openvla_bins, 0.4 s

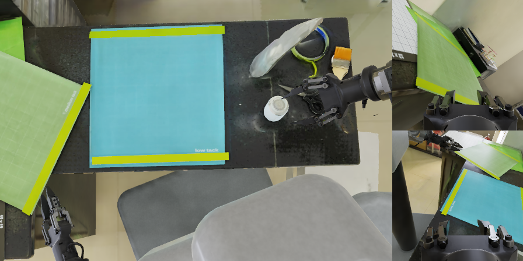R 202 -44 1043, -74 25 62, -34 -94 -4, 57. L -351 151 1140, -41 -83 38, 49 -55 -67, 44. Camera 1215, 0 -17 -99

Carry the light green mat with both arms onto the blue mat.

89 142 135 155 111 110 141 128 129 133 146 146 103 104
